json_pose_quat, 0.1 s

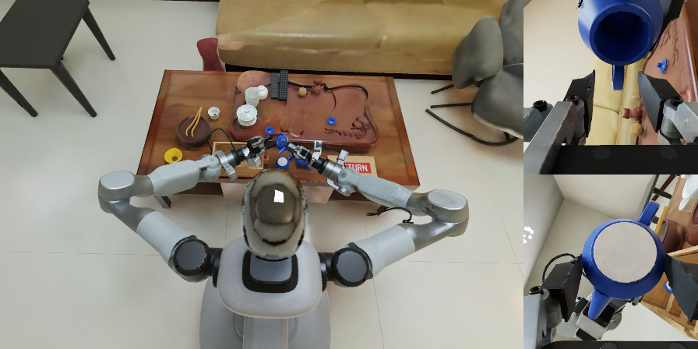R 501 -46 200, 47 88 10, 36 -9 -93, 62. L 530 -13 193, 48 -87 9, -14 -18 -97, 35. Camera -157 22 1176, 47 1 -88, 4 -100 1
{"right": {"position": [0.501, -0.046, 0.200], "rotation": [0.674, -0.669, 0.041, -0.310], "gripper": 0.062}, "left": {"position": [0.530, -0.013, 0.193], "rotation": [0.107, -0.234, 0.631, -0.732], "gripper": 0.035}}

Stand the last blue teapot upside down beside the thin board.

{"right": {"rotation": [0.674, -0.669, 0.040, -0.310], "gripper": 0.050}, "left": {"position": [0.512, 0.017, 0.188], "rotation": [0.106, -0.236, 0.631, -0.731], "gripper": 0.036}}
